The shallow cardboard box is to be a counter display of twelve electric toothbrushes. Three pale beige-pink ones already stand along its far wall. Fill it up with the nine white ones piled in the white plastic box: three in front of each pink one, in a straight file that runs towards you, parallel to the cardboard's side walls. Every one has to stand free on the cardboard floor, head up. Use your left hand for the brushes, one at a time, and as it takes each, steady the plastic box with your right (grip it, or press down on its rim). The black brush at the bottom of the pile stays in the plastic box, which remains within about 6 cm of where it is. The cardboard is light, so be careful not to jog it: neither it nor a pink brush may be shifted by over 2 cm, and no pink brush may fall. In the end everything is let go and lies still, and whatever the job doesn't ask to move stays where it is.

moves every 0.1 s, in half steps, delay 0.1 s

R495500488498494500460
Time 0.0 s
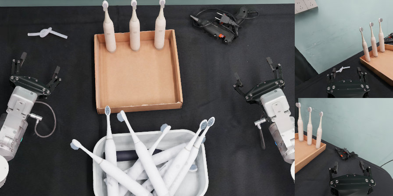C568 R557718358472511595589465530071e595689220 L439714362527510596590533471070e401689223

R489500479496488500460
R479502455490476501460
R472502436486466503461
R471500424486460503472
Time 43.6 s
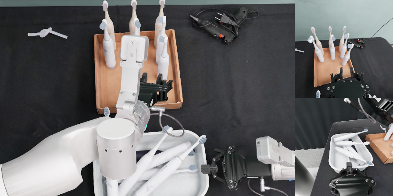C568 R525726302405530504505501600000e608674229 L499705345526564572596480483025e408663266

L412532431464502472500e401496416
L414542435468502476500e415492415
L418546439471502478500
L429544448475502482500
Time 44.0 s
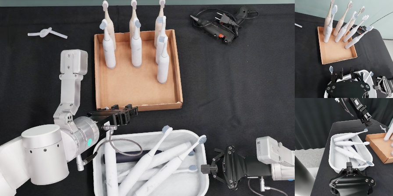C568 R525726302405530504505501600000e608674229 L483712330543573553589456487025e389661251

L439538460479502485500
L458530473485500489500
L469522488490498495500
L488510493
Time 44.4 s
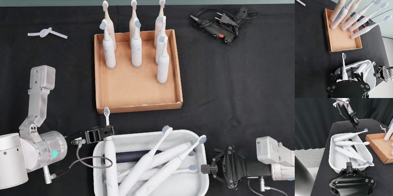C568 R525726302405530504505501600000e608674229 L474719322552574542584446493025e381658241

L492500501
L496498502
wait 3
L502504504
L506510508500500498500
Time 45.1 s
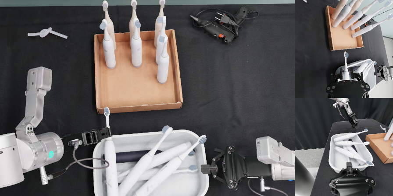C568 R525726302405530504505501600000e608674229 L472720322552575541583445494025e380658241

L515518513
L517526515
L521526513
L519524511
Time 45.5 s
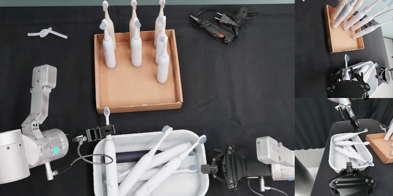C568 R525726302405530504505501600000e608674229 L475724325553574541583444494025e383660243

L515518509
L510514507
L506508504500502498475
L504504500500502498475
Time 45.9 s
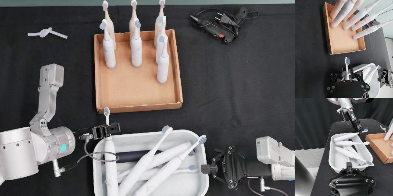C568 R525726302405530504505501600000e608674229 L477727327553574541583444494020e385662245

L502504498500500500486
L502502498500500500491
L502502498500500500491
L500502498500500502491
L500490498
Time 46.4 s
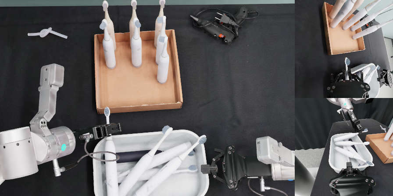C568 R525726302405530504505501600000e608674229 L477727327554574541582443494010e385662245

L502478498
L502450500
L500430504
L501430508
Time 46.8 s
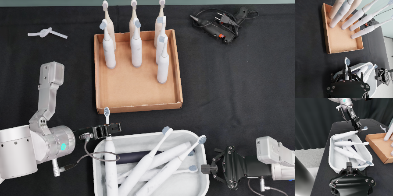C568 R525726302405530504505501600000e608674229 L477722325553575540583444494010e384661245

L498440506
L498466504
L500484504
L500494502
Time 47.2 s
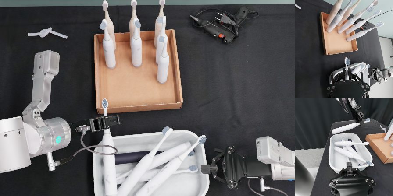C568 R525726302405530504505501600000e608674229 L477713326553574540583444494010e383658246

L500494502
L500494502
L500496502
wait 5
L504486506508500499491
L509474513516502499491
L520450527532504498491
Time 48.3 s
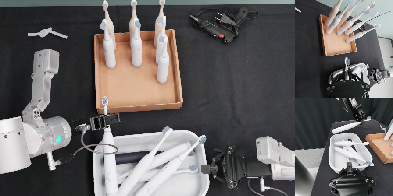C568 R525726302405530504505501600000e608674229 L478710327554572543583444491010e383658245

L526432538546504499491
L535418540552506499491
L537416542554508499491
L537436550556508498491
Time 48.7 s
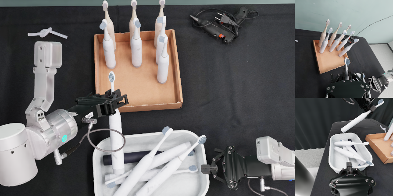C568 R525726302405530504505501600000e608674229 L483695336556553564582451469010e383658245

L536458556556508498491
L530500566554506499491
L525526577556506498491
L523552573552506501491
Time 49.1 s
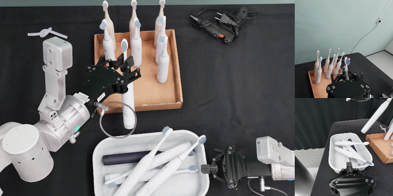C568 R525726302405530504505501600000e608674229 L490685350560520577579470446010e389663248

L520558571552506501491e580566527
L517562549546506499491e583564521
L508566534540504499491
L505552516528502500491
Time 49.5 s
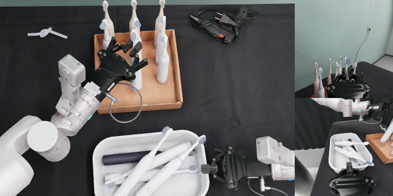C568 R525726302405530504505501600000e608674229 L493694362564489576575492435010e402674253

L504540506516500501491
L504520500508500501491
L502512500
L504504498
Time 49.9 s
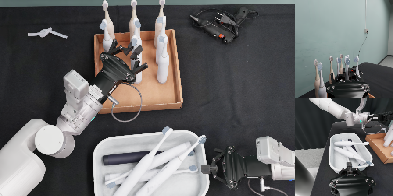C568 R525726302405530504505501600000e608674229 L493700364565481574575500434010e411679255

L504502498
L504502498
L504502498
L504502498
hold
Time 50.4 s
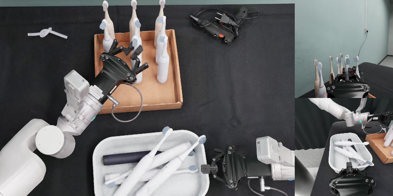C568 R525726302405530504505501600000e608674229 L494700364565481574575500434010e411679255

hold
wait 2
L500506500
L502510500
L502514498
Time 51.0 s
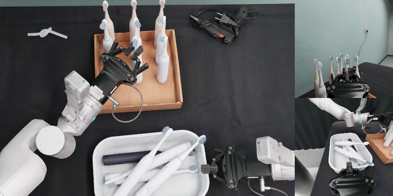C568 R525726302405530504505501600000e608674229 L494701364565481574575500434010e411679255

L502512498
L500512500
L500512500
L500514500
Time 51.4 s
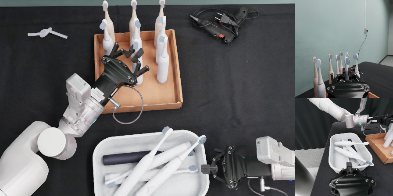C568 R525726302405530504505501600000e608674229 L494703363565480573575501434010e413680255

L500500500
L500500500500500500491
hold
hold
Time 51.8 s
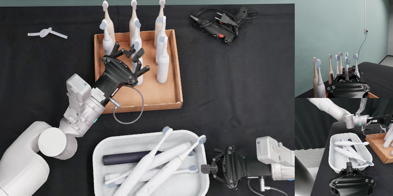C568 R525726302405530504505501600000e608674229 L494703363565480573575501434010e413680255

hold
hold
L500502500500500500515
L500502500500500500515
L500502500500500500512
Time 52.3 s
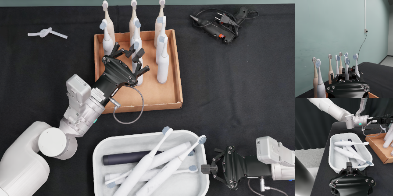C568 R525726302405530504505501600000e608674229 L494703363565480573575501434016e413680255

hold
hold
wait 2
L494496494
L487496487
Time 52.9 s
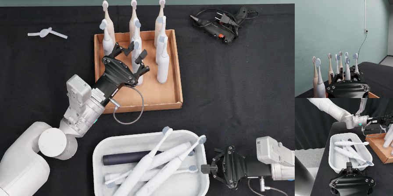C568 R525726302405530504505501600000e608674229 L494703363565480573575501434023e412680255

L478500469494500504500
L475504455491500509500
L482510437481502517500
L491518426471502524500
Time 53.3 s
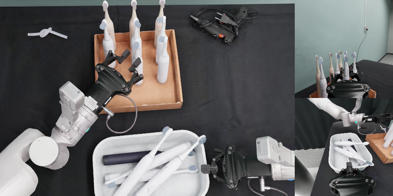C568 R525726302405530504505501600000e608674229 L490703357565487575575501434023e404677251

L499516418468502528500
L503518416466502530500
L503514418466504530500
L503514420466504530500
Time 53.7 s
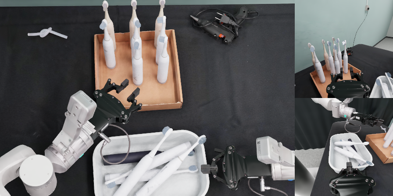C568 R525726302405530504505501600000e608674229 L490709341565520573575500434023e389669244

L503514420466502530500
L503514418466502530500e486484493
L505514420466502530500e496494502
L505514424468502530500
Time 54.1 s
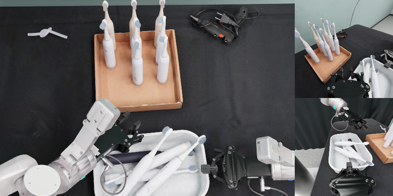C568 R525726302405530504505501600000e608674229 L489714324556553563575500433023e385664243

L514516429468504530514
L518518433466504530514
L520516441470502526510
L521514447473502524500
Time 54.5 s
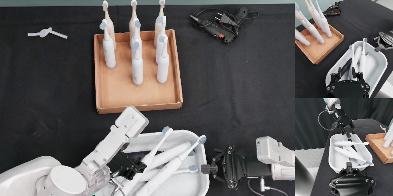C568 R525726302405530504505501600000e608674229 L490720309541579545574499433036e390665248

L516512465483504517500
L511506483491502511500
L501504492494500506500e507488518
L502500496e499486512
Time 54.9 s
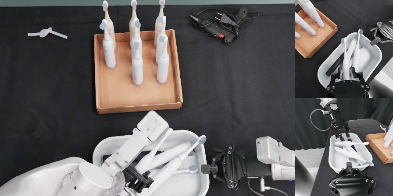C568 R525726302405530504505501600000e608674229 L493723302532588534574499433038e396668254

L498498502
hold
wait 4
L500508504
L500514506
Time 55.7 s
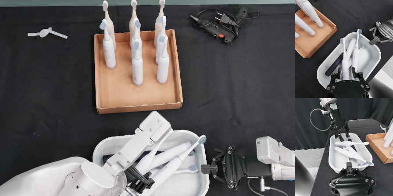C568 R525726302405530504505501600000e608674229 L493723302532589534574500432038e397667255

L504524508502500500500
L511530509
L512532505e509494513
L512528507e509490515
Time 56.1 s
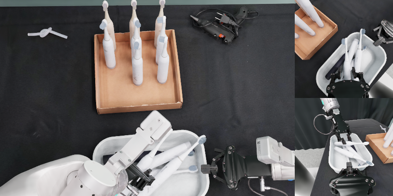C568 R525726302405530504505501600000e608674229 L494728304532588535574500433038e398668255

L507518510
L506512506
L506506502500500498472
L506502500500500498472
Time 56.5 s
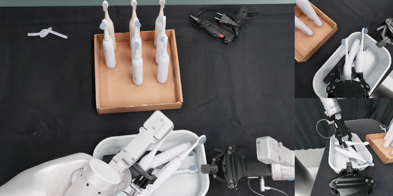C568 R525726302405530504505501600000e608674229 L495731306532588535574500433033e399667257

L502502498500500500482
L502500498500500500487
L502500498500500500487
L502500498500500500487
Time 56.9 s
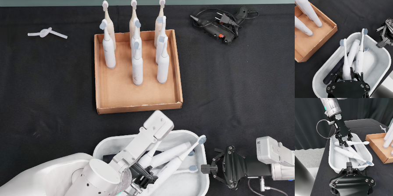C568 R525726302405530504505501600000e608674229 L495731306532588535574500433024e399667257

L502490498
L502480498
L502460500
L502444504e495470518
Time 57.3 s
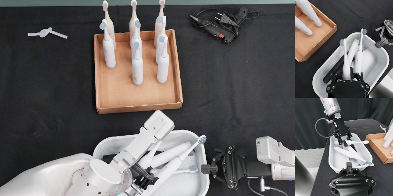C568 R525726302405530504505501600000e608674229 L495729305531589534574500433024e399666258

L500426506e493460522
L499416508
L501428508
L501444508
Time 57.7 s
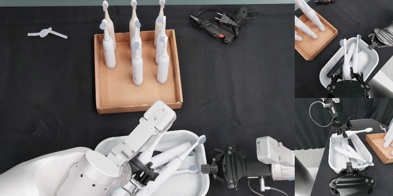C568 R525726302405530504505501600000e608674229 L495716305531589534574499433024e398660261

L500470504e497472512
L500486504e497480508
L498496502
hold
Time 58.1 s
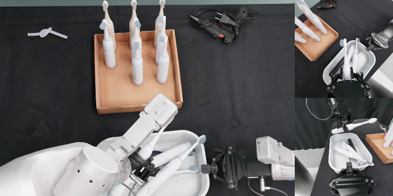C568 R525726302405530504505501600000e608674229 L495711306532588535574500433024e397656263

hold
L495490512504500498490
L492484525510498493490
L483468555519496489490
L478458571523496483490
